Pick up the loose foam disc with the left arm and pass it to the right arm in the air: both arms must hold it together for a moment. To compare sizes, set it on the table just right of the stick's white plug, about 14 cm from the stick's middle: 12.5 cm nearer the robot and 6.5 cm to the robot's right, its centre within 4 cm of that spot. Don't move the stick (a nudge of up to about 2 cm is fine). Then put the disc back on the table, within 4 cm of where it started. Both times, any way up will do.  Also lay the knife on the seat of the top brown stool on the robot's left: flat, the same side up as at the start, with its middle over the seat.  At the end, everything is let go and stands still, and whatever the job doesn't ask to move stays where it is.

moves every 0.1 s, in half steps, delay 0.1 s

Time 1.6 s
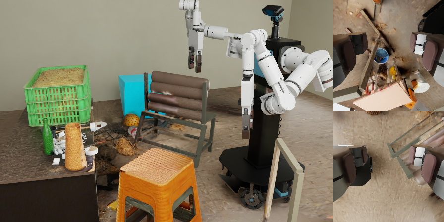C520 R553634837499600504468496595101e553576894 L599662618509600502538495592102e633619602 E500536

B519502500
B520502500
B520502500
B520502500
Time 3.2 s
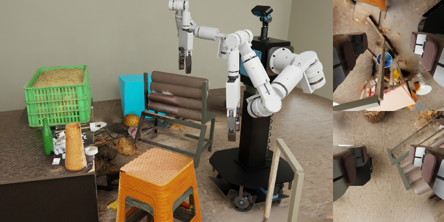C520 R534634830499600504468496595101e535576887 L581662611509600502538495592102e615619595 E500536

B519502500
B519502500
B519502500
B519501500
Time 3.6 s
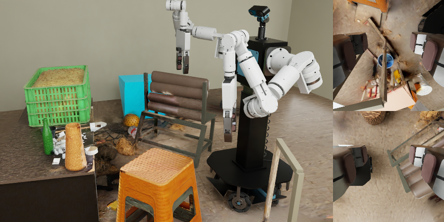C520 R530634828499600504468496595101e530576885 L576662609509600502538495592102e610619594 E500536

B520501500
B519502500
B520502500
B519502500
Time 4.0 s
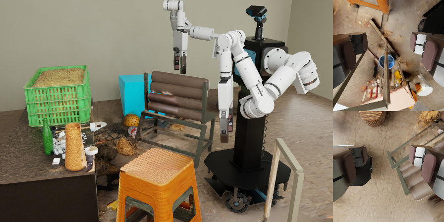C520 R525634826499600504468496595101e526576883 L572662607509600502538495592102e605619592 E500536

B519502500
B519502500
B519502500
B520502500
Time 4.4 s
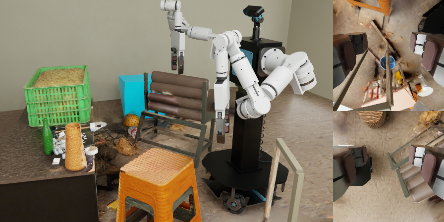C520 R521634825499600504468496595101e521576881 L567662605509600502538495592102e601619590 E500536

B520502500
B520502500
B520502500
B519502500
